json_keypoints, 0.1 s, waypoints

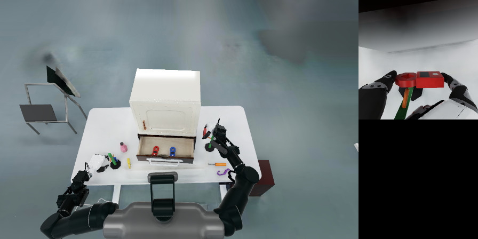R 550 -207 129, 2 32 -95, 99 -16 -3, 64, tips 10 98 204, 9 186 212, -5 121 139, -23 127 137, -41 133 146. L 366 391 48, 32 -35 -88, 93 -7 37, 22, tips 4 112 199, 6 163 204, 14 120 137, 31 123 129, 49 129 136. Camera -140 -47 1267, 57 0 -82, 2 -100 1
{"right": {"points": [547.5, -244.9, 242.4, 508.8, -200.4, 129.8, 591.4, -213.8, 127.2], "thumb": [10.3, 97.5, 203.6], "index": [8.5, 185.6, 211.5], "middle": [-5.0, 120.9, 138.9], "ring": [-22.8, 127.0, 136.7], "little": [-41.0, 133.0, 145.7]}, "left": {"points": [327.2, 433.4, 153.2, 385.5, 389.8, 55.5, 346.4, 393.0, 39.8], "thumb": [4.4, 111.8, 199.0], "index": [6.0, 163.5, 203.6], "middle": [14.4, 119.6, 136.7], "ring": [30.7, 123.1, 129.3], "little": [49.3, 128.9, 136.0]}}

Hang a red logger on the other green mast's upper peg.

{"right": {"points": [546.8, -248.6, 243.7, 530.6, -207.9, 130.3, 568.0, -214.0, 129.2], "thumb": [10.3, 97.5, 203.5], "index": [8.5, 185.1, 211.6]}, "left": {"points": [328.3, 432.8, 153.4, 388.5, 389.2, 56.2, 344.0, 392.8, 38.8], "thumb": [4.4, 112.9, 198.8], "index": [6.1, 162.2, 203.3]}}
